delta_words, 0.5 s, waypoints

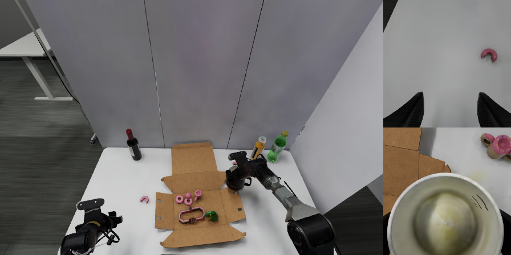R 223 793 469, -12 91 38, 96 2 27, 87. L -315 728 250, -13 80 58, 98 0 21, 52. Camera 945, 1 71 71, 100 -1 0

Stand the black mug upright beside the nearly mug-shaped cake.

R left 107 down 13 near 64 tipaway 10 cw 24 close 10 L right 0 tipaway 0 close 1
